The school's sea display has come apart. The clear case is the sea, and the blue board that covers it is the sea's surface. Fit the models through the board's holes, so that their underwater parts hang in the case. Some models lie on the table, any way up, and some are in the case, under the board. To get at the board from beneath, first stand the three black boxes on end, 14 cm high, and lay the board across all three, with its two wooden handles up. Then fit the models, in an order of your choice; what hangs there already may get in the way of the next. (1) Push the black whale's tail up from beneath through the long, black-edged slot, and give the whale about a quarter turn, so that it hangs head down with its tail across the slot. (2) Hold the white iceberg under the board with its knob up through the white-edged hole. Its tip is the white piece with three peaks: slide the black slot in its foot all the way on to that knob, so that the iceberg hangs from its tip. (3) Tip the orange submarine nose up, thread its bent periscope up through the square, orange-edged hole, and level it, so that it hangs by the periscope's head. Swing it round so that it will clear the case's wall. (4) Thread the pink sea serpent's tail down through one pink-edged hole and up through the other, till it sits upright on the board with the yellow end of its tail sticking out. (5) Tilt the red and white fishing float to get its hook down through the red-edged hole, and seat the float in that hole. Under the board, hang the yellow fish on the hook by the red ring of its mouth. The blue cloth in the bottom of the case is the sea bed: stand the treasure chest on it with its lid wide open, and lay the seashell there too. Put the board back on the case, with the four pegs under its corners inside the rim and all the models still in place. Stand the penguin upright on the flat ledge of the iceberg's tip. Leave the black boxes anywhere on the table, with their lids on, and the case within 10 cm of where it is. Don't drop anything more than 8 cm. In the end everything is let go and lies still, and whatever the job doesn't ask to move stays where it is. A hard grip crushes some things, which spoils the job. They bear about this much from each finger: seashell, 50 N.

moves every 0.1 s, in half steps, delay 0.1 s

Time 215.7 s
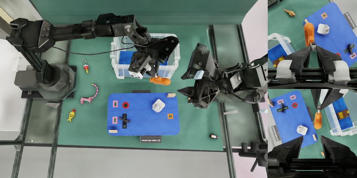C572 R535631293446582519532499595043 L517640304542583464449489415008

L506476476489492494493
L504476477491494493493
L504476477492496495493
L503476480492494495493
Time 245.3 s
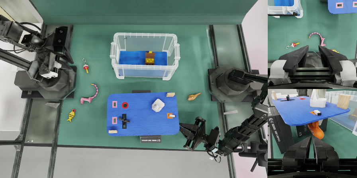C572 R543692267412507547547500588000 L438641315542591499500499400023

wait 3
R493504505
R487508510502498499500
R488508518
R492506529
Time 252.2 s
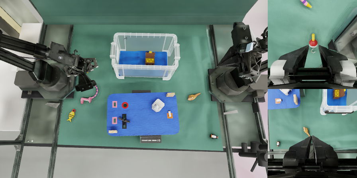C572 R574639314454589500501500600000 L430702337491596525407500464023

R485518501502496493500
R485516499502498493500
R483510496500498496500
R484506493
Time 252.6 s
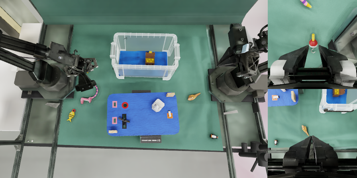C572 R575641315456590501501499600000 L430702337491596525407500464023

R484504493
R484506493
R484506491
R482504492
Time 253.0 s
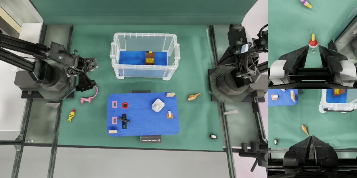C572 R574641315457590501501500600000 L430702337491596525407500464023

R486502492
R490500495
R495496498
R497496499
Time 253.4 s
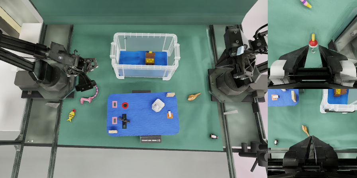C572 R573642315458591500500499600000 L430702337491596525407500464023

R497494499
hold
hold
hold
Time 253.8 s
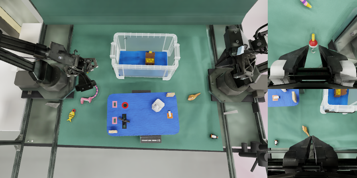C572 R573641314458591500500500600000 L430702337491596525407500464023

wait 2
L498520507
L498540511
L495536510
L494534511
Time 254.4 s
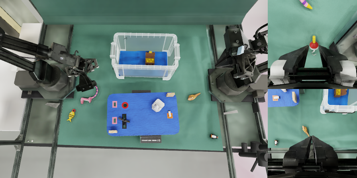C572 R573641314458591500500500600000 L431706338492597524406501465023

L494534511
L493534509
L494524507
L494520507
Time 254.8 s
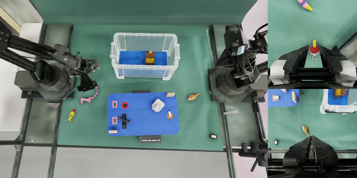C572 R573641315458591500500500600000 L430711339492597524406501466023

L493520505
L493520505
L493520505
L494520507
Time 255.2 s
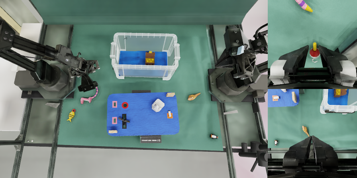C572 R573641315458591500500500600000 L430714340492597525406501466023

L491520505
L493512503
L494506502
L494504502
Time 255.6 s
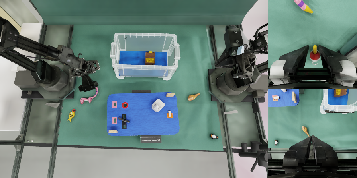C572 R573641315458591500500500600000 L430715340492597525406501466023

L494504502
L494504500
L494504500
L496502500
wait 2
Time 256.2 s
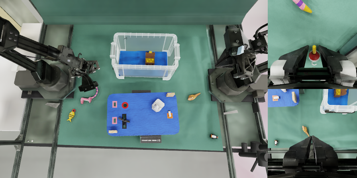C572 R573641315458591500500500600000 L430716340491597524406500465023

L500500500500502500477
L498500501500500500477
L500500500500500500490
hold
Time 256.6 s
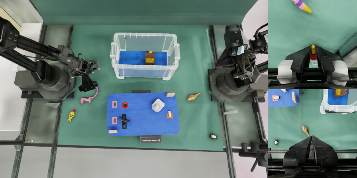C572 R573641315458591500500500600000 L429716340491597524406500465006

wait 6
L501476502
L503452501
L517434489501508487496
L536428476501516474496
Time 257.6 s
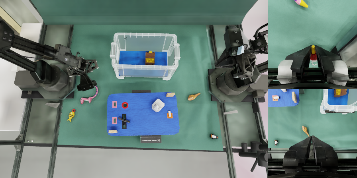C572 R573641315458591500500500600000 L428710340491597525406501465005

L549434460500524466496
L551442450498526462496
L549448444498528462496
L544452442496528461496
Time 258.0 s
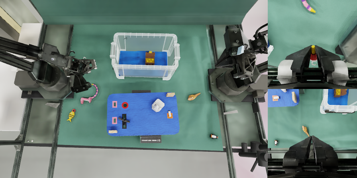C572 R573641315458591500500500600000 L435700333515596524405521479005

L536454439494528462496
L530454439492528462496
L525454437490528463496
L525454437488526464496
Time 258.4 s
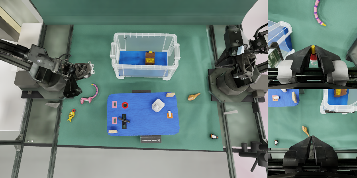C572 R573641315458591500500500600000 L440693323540590515409542493005

L528452440486524465496
L533448442486524463496
L540442444485522461496
L542438443484520459496
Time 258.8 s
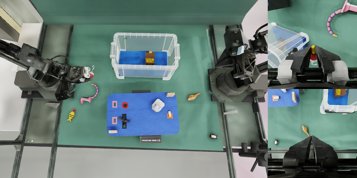C572 R573641315458591500500500600000 L446684314561580501420561501005

L547434443484520459496
L549432444484520459496
L554426445484520459496
L557420443484520459496
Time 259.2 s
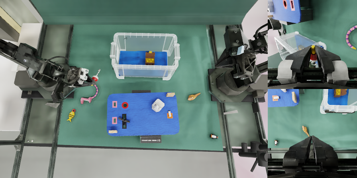C572 R573641315458591500500500600000 L454673305578560486439579503005

L560416440484522459496
L564410439483524457496
L566410438482526460496
L568414442483528462496
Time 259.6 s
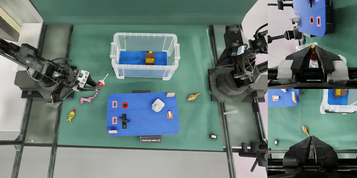C572 R573641315458591500500500600000 L462663296586543472457590504005

L560428451485522467496
L544448459486526482496
L544452453489532483496
L546464448490542485496
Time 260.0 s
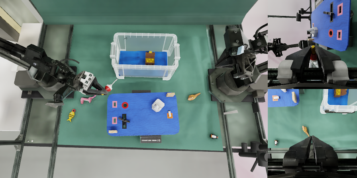C572 R573641315458591500500500600000 L471655288585527454470595502006

L546472446486546486496
L535484457483544494496
L526490462482544498496
L514496471482542503496
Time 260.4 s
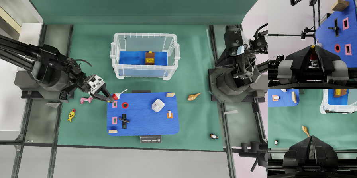C572 R573641315458591500500500600000 L476657281569522431471596502006

L507500478481542507496
L498502488479540512496
L492504495480538514496
L487506501480534514496
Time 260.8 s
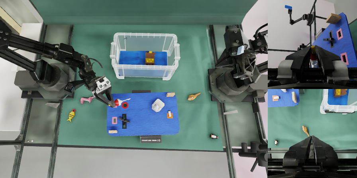C572 R573641315458591500500500600000 L474661279549520415462593500006

L489500504484528513496
L491498505485524512496
L497492503490514506496
L497490503491510504496
